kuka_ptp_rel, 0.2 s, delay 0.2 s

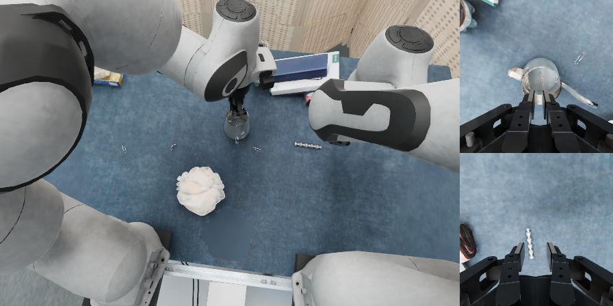R joints 3 -16 3 -164 1 147 56, 352 -212 144, 0 0 -100, -99 10 0, 30. L joints -15 3 -11 -148 1 151 -6, 397 51 117, -1 0 -100, -91 -41 1, 12. Camera -1 -1 815, 36 6 -93, 16 -99 0

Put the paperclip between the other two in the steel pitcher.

R: PTP_REL {A1 1.11, A2 2.60, A3 2.05, A4 0.11, A5 0.43, A6 2.56, A7 2.77}
R: GRIP(30.0)
L: PTP_REL {A1 1.03, A2 -2.83, A3 1.54, A4 -1.81, A5 -0.70, A6 -1.16, A7 3.18}
L: GRIP(11.7)
